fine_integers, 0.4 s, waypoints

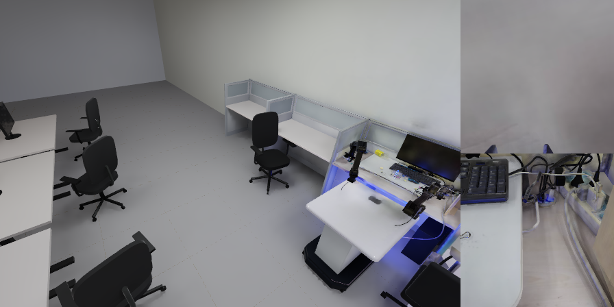R 239 -312 191, 94 -4 -34, -4 -100 0, 69. L 266 510 63, -3 -1 -100, 20 98 -1, 25. Camera -2172 -513 1573, 46 71 -54, 84 -55 0
23919,-31186,19058,25502,-513,17984,6949,26566,50961,6342,-3204,-31000,179,2520

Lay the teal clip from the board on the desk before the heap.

23924,-31211,19054,25479,-537,18005,6957,26227,53137,2324,3795,-30961,136,1436
